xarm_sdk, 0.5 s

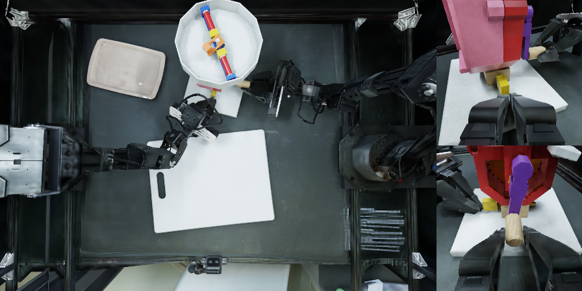R 210 -94 53, 22 95 -21, 97 -22 -1, 20. L 167 4 27, 76 -54 -35, -57 -82 2, 0. Camera 15 -8 701, 3 -1 -100, 0 -100 1
right.set_servo_cartesian([210.0, -93.8, 53.5, -178.5, -78.0, 75.6])
right.set_gripper_position(273)
left.set_servo_cartesian([167.3, 4.0, 27.1, 177.4, -69.7, -32.6])
left.set_gripper_position(0)

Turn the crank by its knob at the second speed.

right.set_servo_cartesian([252.1, -105.3, 80.7, -177.8, -78.3, 73.7])
right.set_gripper_position(100)
left.set_servo_cartesian([169.2, 8.9, 14.2, 179.1, -68.1, -33.7])
